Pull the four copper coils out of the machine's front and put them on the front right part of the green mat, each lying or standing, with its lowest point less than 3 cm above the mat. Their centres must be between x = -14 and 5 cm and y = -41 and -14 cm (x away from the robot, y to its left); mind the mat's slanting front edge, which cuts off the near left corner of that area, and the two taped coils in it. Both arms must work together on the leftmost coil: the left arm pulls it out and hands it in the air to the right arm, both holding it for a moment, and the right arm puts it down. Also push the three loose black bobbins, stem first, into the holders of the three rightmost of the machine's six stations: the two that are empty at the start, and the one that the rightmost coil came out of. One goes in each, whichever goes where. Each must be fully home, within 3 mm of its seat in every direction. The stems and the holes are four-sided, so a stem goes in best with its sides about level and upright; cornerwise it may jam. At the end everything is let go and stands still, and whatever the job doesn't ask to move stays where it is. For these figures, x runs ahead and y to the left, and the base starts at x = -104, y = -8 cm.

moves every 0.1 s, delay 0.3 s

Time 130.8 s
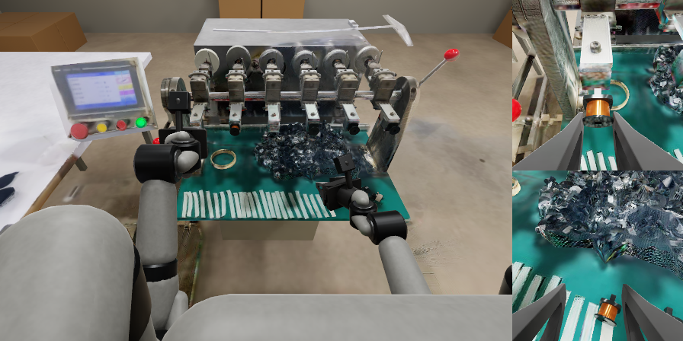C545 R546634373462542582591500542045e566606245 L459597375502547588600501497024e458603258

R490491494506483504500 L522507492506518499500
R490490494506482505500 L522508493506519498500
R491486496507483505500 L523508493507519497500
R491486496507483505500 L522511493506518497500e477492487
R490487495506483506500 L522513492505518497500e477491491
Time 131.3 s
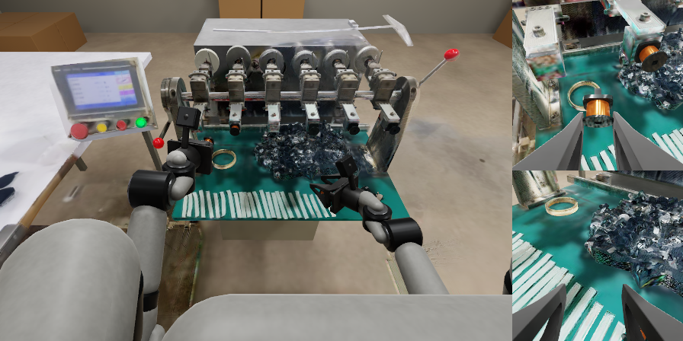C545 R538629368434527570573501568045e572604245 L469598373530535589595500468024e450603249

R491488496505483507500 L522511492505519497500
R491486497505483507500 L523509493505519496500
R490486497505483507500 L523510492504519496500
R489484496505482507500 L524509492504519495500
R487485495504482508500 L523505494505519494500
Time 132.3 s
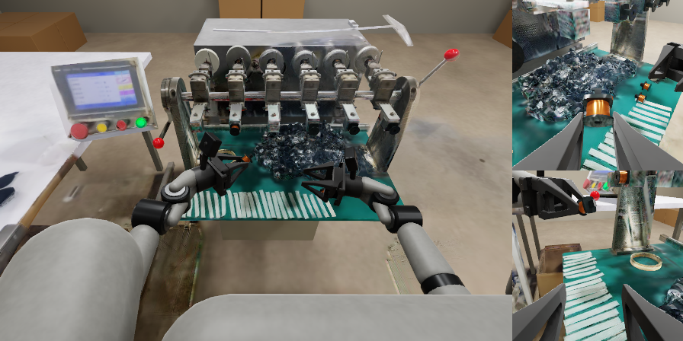C545 R527617362402498522522501598045e576598261 L491608366581513557558500418024e440599249

R493491499502492504500e508486518 L522501496503518492500
R499496500501496501500 L520501496503517492500
R505498502 L517500497502515493500
R503499501 L514497498502511494500
R502499501e509492504 L511497499501509495500
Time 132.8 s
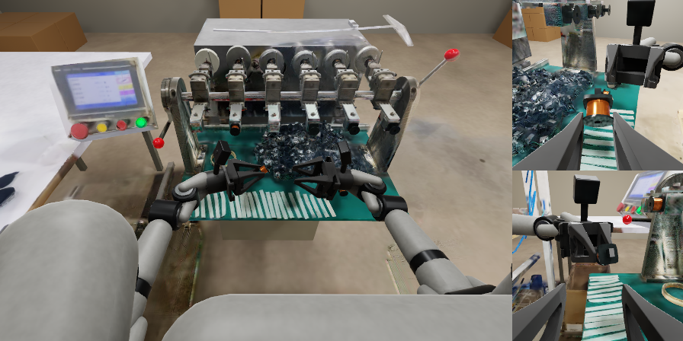C545 R521612360401487501501501600045e576594271 L503613362596501528528499404024e443598259

R502499501e510490505 L509498499501508496500
R503500503 L508498499501506496500
R503498503 L508497499501505496500
L505497499500504497500
L504498499500504497500e498493510
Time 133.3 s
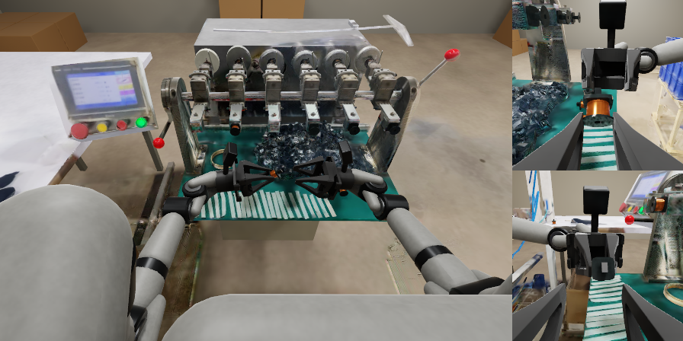C545 R522612360401487500500500600045e578592273 L509614361599493509508499400024e448596269

Re509490505 L504498499501505497500e498491513
Re509490506 L504499499501505498500
L500497501
R502498501 L500495501
L499496501
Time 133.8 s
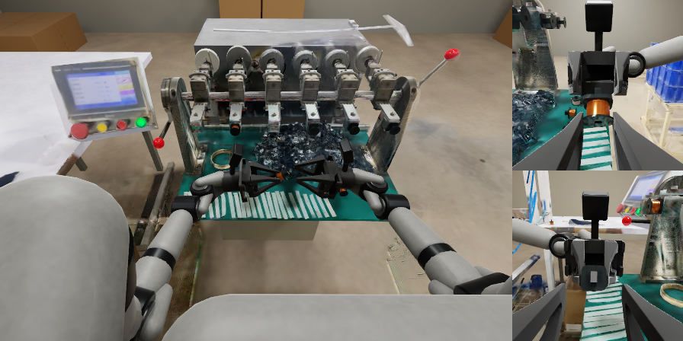C545 R522612360401487501501500600045e580590274 L513615360599490500500498400024e450594273

L498496501
L498496501
L498496501
L498497501
L499498501
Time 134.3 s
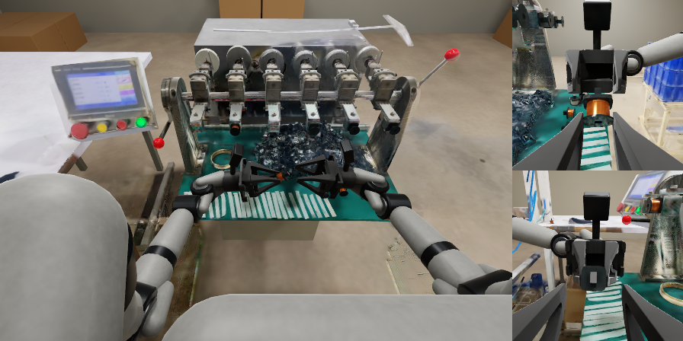C545 R523612360401488501501500600045e581590274 L513615360599489499499499400024e450594275

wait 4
R495499500
R491499500499500500500
R488498500
R488497500
R488496500
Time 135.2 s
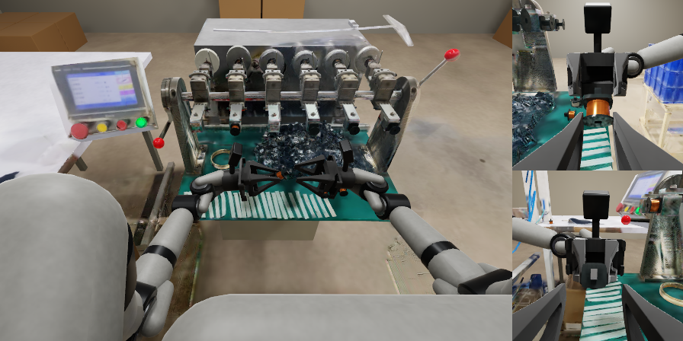C545 R521612360401488502502501600045e581589274 L513615360599489499499499400024e450594275

R488497499499499500500
R492498499e503495503
R493497499e503495503
R494496501
R496497502
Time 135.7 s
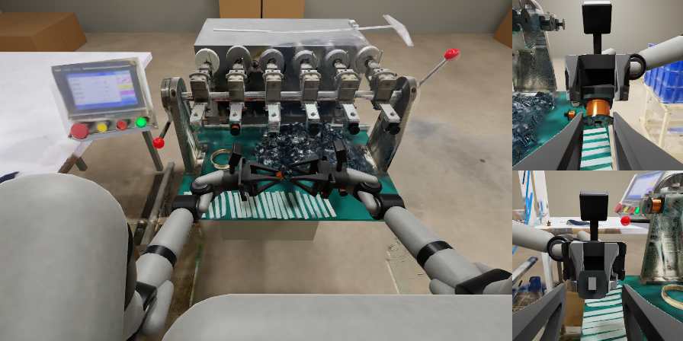C545 R517612360401487502501502600045e580589275 L513615360599489499499499400024e450594275

R496498500501500500495
R497499500501500500495
R498499499500500500492
R498498499500500500492
R498499499500499500492
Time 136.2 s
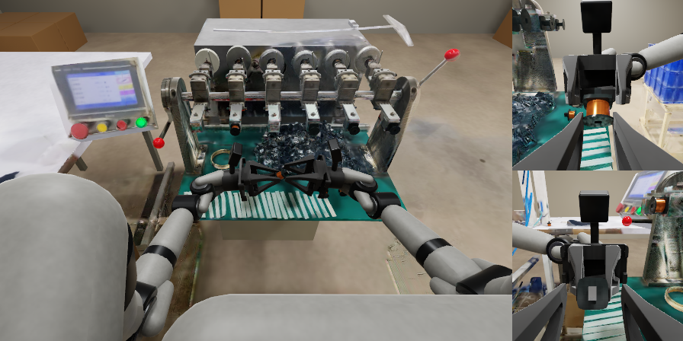C545 R515612360401487502502502600042e580589275 L513615360599489499499499400024e450594275

R497498499501499500492
R499499499500500500492
R500499499500500500492
R500499500500500500492
R499498500500499500492
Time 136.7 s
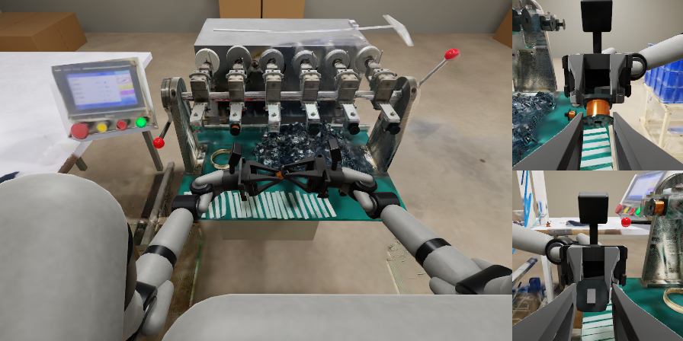C545 R515611361401487502502502600027e580589275 L513615360599489500499499400024e450594275

R500499500500500500495
R500500499500500500506
hold
hold
hold
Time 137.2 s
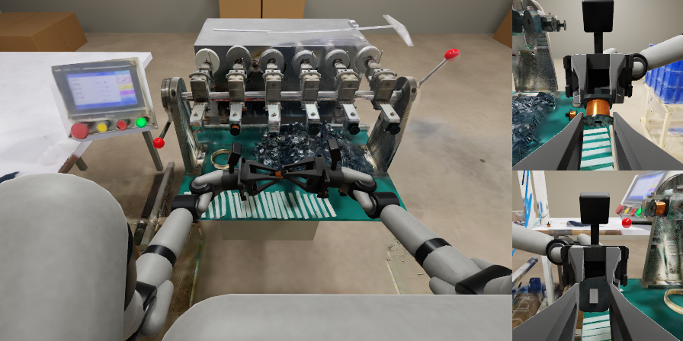C545 R515611361401487502502502600024e580589275 L512614360599488500500499400024e450594275

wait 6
L500499500500500500514
L500500500500500500512
L500500500500500500507
hold
hold
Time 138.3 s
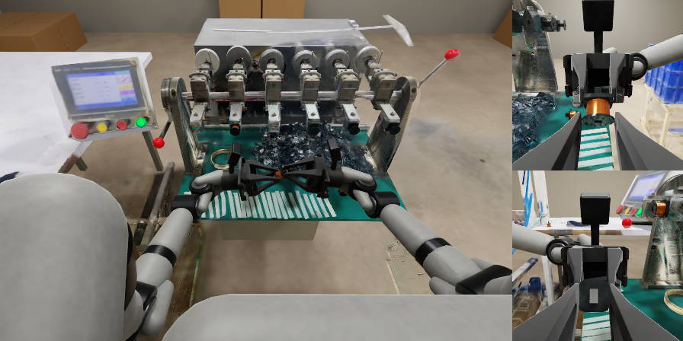C545 R515611360401487502502501600024e580589275 L512614360599488500500499400031e450594275

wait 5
R508501500 L493500500
R515502500 L486501500
R520504501500503498500 L474502501500499500500
R522505501500506496500 L466502502500497501500
R522506502500511493500 L473499503500493503510e476492492
R520507502499514491500 L484496503500491504510e474494486
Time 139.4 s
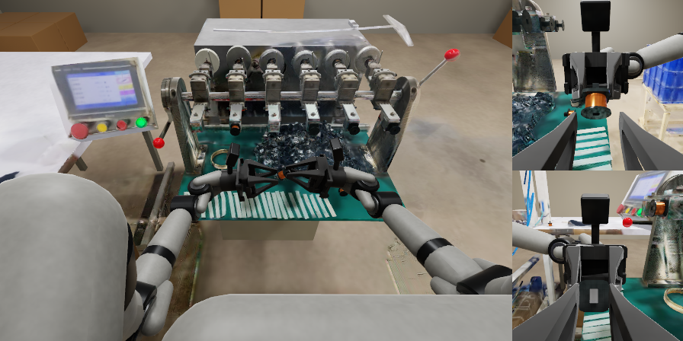C545 R517611360401488502502501600024e582588274 L510615360599488499499499400035e449594274

R520510501498515489500 L491492504500487506505
R521513500497515488500 L491490506499483506500
R521514499496515487500 L491494502497483507500
R521514500496515487500 L491497502496483508500
R521513500496515488500 L492494503497482507500
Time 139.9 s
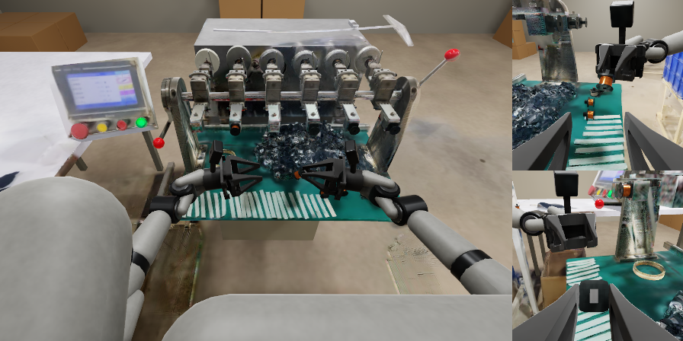C545 R528614363403501524524500597024e592586266 L500612363599494516516501401044e440592269

R521513500495516489500 L491494504497482508500
R522512500494516489500 L492495503496483507500
R522511501494516489500 L492494503496483507500
R522509501493516489500 L492493504495482507500
R521509501493516490500 L492493504495482507500
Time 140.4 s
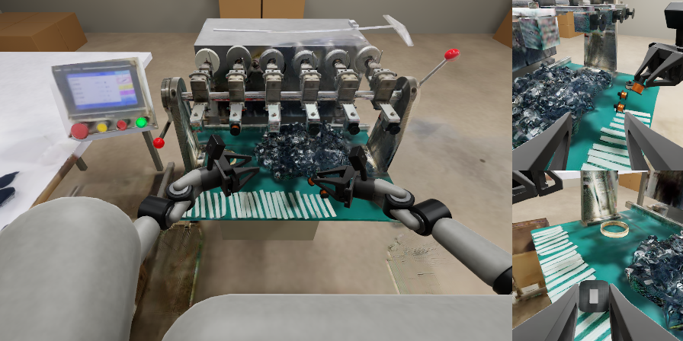C545 R539621363417525551552501585024e602580257 L496608366587507549549499413044e432592256

R522508501493515491500 L491492504495482506500
R521509501492515492500 L491492504495482506500
R521509501491516492500 L492491504495482506500
R520508501491516493500 L493490504495482505500
R520506502491516493500 L494489504494483504500
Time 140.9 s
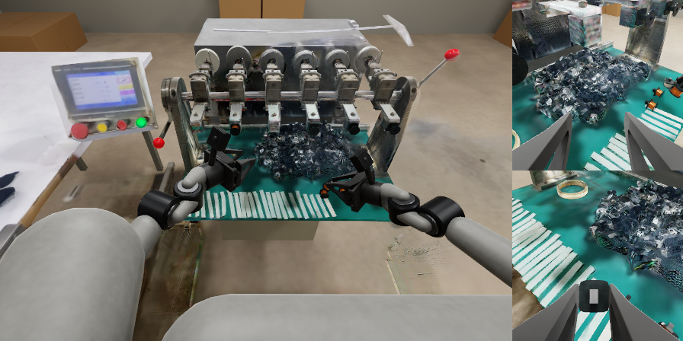C545 R550627364440546566574500567024e607576254 L492605369565521573575498434044e431592252

R521506502491516494500 L495488504494483503500
R519505503491515495500 L494487505494482503500
R518503505491515495500 L495484505495482502500
R517507505492514496500 L495485505495483501500
R516511505492513497500 L496486505494484501500e544515514
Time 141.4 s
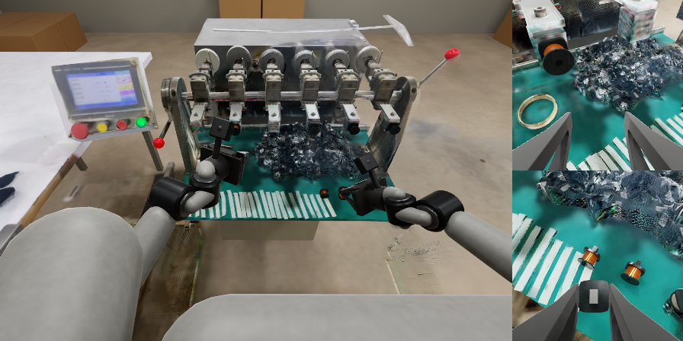C545 R561634363464563569589500546024e607575254 L487603371538534586591500459044e436595253

R512517502494509498500 L498488506496488500500e542513512
R504514502498504500500e485518497 L500488507499492499500
R502513501499502500500e486519495 L499494505498495500500
R500512499 L498496504498496501500e521503505
R498513496498501500500 L498497504499497501500e521504502
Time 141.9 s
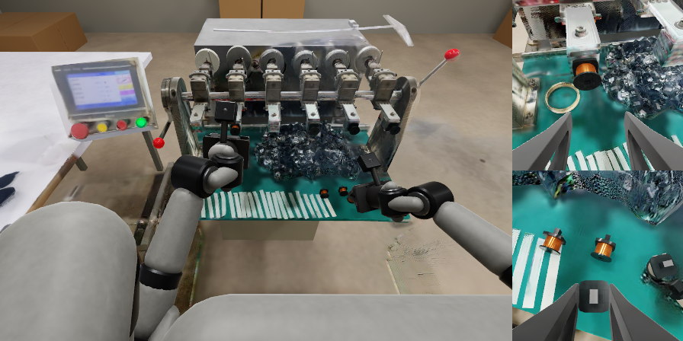C545 R568639365482573566596499527024e602580258 L485597375514542589599498485044e453601259

R500509498 L500499504
R499508500e490511496 L501501504
R500509499e489512495 L500502505
R498510498 L499501506499499501500e517501503
R499508498 L499498507e520502503
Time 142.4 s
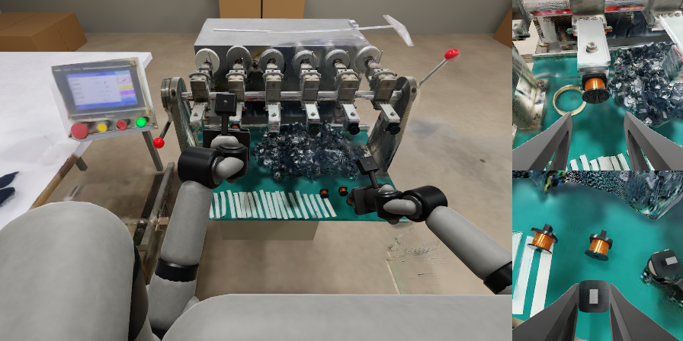C545 R568643365483573566597499525024e599584257 L484595377509543590599500490044e460603262

R500504499 L501499503
R499502499e496504498 L501503499
R498502499e496504498 L500504498
R499501499 L500503498
L500503498
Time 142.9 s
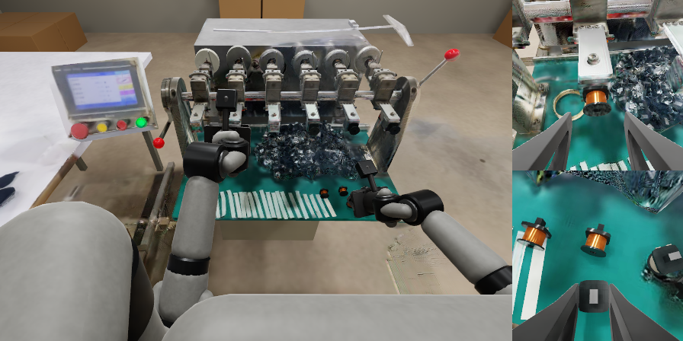C545 R569646365484574566597499524024e596587256 L484594380508543590600500491044e465603263

L500502499
hold
hold
R500500500500500500517
R500500500500500500517
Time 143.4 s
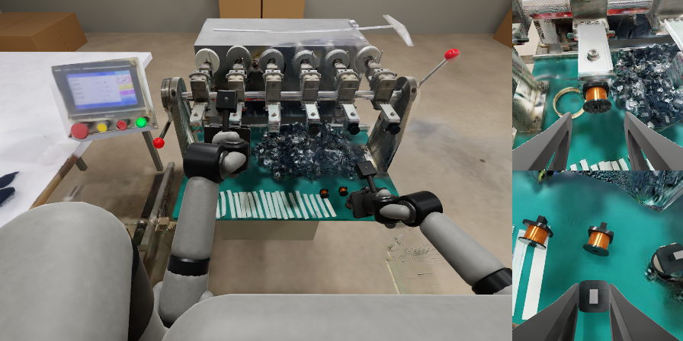C545 R568646365484574566597500525024e595588255 L483595380508544590600500491044e465603263

R499499500500500501511
hold
hold
hold
hold
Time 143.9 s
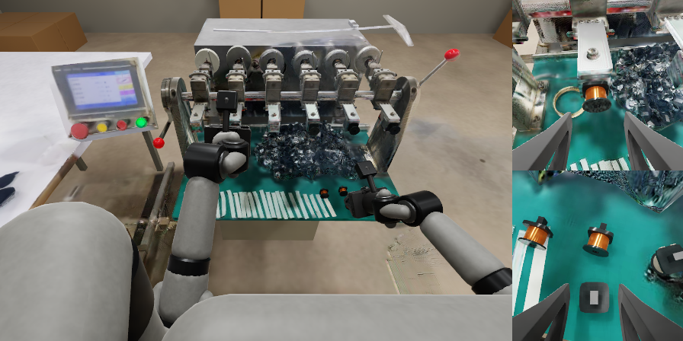C545 R568646365484574566597500525039e595588255 L484595379508544589600500491044e465603263

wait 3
R500495500 L500500502
R500491500 L500501505
R500485500 L500500508
R501484501 L499497509e514499504
R504486501e495505496 L499494508e517500503
R504489500e493507496 L500496506
R499490500 L500501504
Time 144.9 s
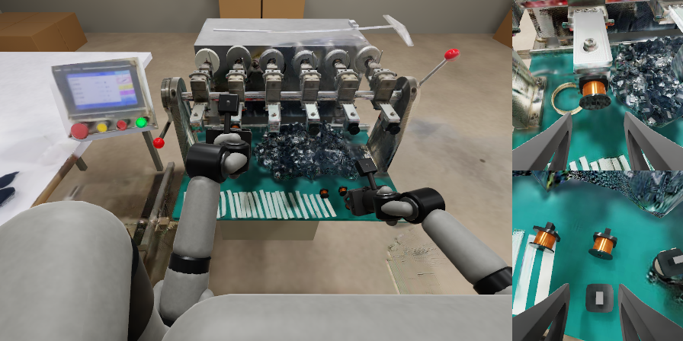C545 R567643365482573566597501525039e595588255 L484598381508546588600501490044e465603264

R496494499 L499501503
R499494500 L499498504
R501491500 L499497505e509499502
R501489501e493506498 L498497506e510499502
R501493501e493506498 L499496504501499499495
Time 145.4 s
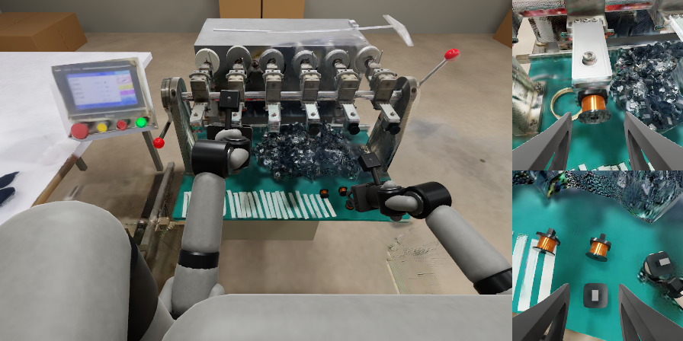C545 R568639365483574565597500525039e594590254 L484598383509546589600500490044e469603265

R498498500 L499498502501499499495
L498497501501499499492
L497496501501499500492
L497497501501499500492
L498497501501500500492
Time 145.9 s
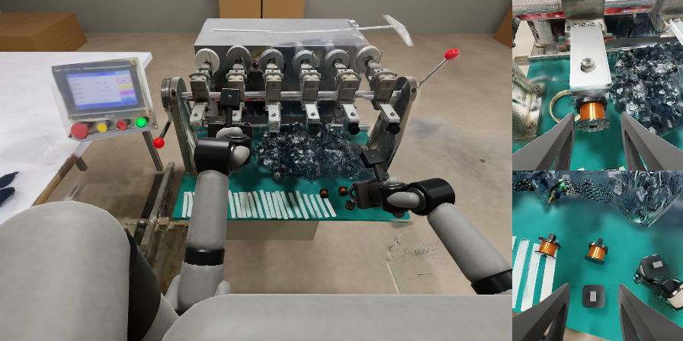C545 R569636365483573566597501524039e593591254 L485597385509545589599500490038e472602266

L499497501501500499492
L500497501501500499492
L500497500501500500492
L500497500501500500495
L500499500500500500495
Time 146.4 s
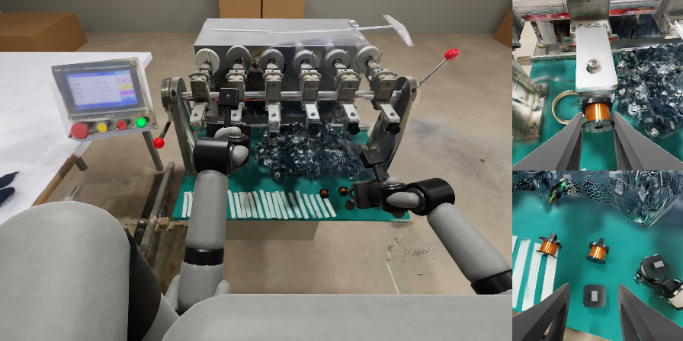C545 R569636365483573566597500524039e593591254 L484597385508545589600500491025e472602266

L500499501500500500506
hold
hold
hold
R505497500501498500500 L500499494
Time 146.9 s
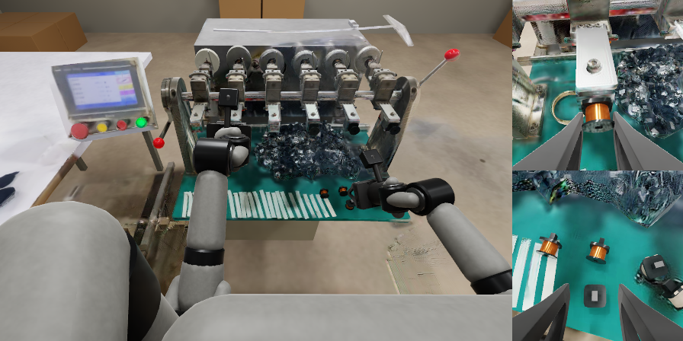C545 R568636365483573566597500525039e593591253 L484597385508545589600500491025e472603265

R510495500502497500500 L500499488
R524492498504494501500 L500499480
R534487499507492502500 L501499475
R525492498505495500500 L500501483
R519494496504495502500 L506508488498502500500
R522491496505492505500 L514511489498504501500
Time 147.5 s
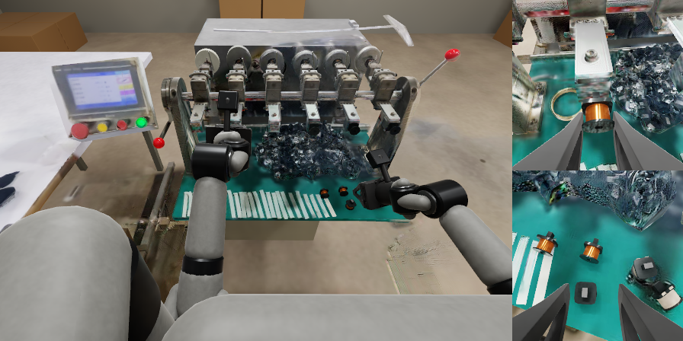C545 R576633365477569569595499532039e598588250 L484596379509543590599499490025e472604262

R533489497505493502500 L515510489499504501500
R529492496504494502500 L520513492499505500500e505502489
R524492497505493503500 L527515494499506500500e506501490
R526496496504494503500 L531519493499508500500
R519497496502496502500 L530521494498508500500
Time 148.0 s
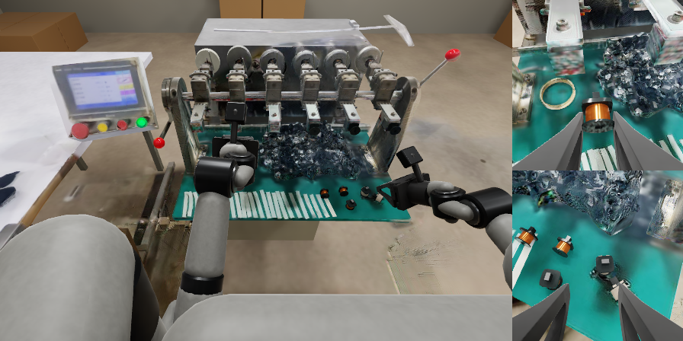C545 R587628364468563571591499541039e604582244 L490600374513545588599500485025e471605257

R512496498 L530522493498507501500
R508495500502498502500 L533522493498508501500
R507497500 L518514495499505501500
R506499499 L516514496499504501500
R502498500 L525516495499506501500
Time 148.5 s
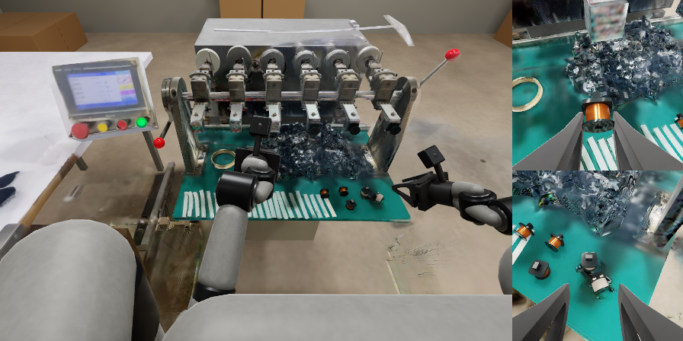C545 R595626363461558571587499549039e607579242 L505608372525545586596499473025e472606254

R502497501 L533522493498508501500
R502497501 L518513496499505501500
R502497501 L518513496499505501500
R502497501 L526516495499507501500
R501498501 L534521493498509501500
